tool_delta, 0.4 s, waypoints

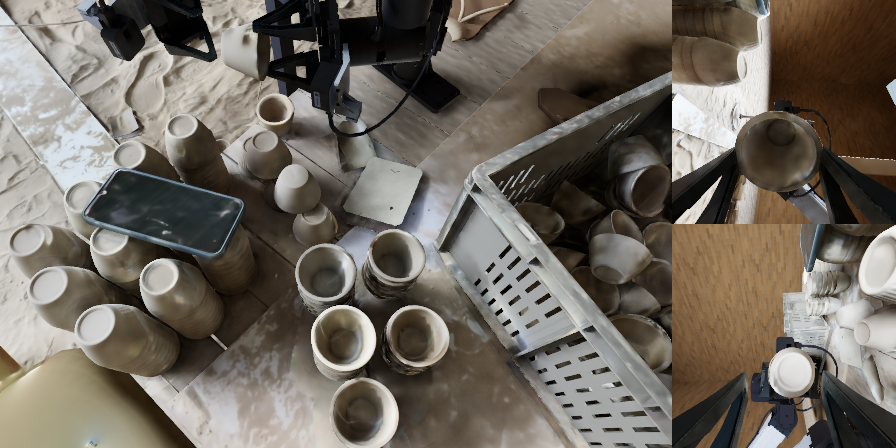R -171 365 456, 65 1 -76, 1 100 2, 65. L -83 376 436, -100 4 -8, -3 -100 -7, 69. Camera 574, 0 89 45, 100 0 0

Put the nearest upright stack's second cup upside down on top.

R500500500499500500499 L498508500497502505497
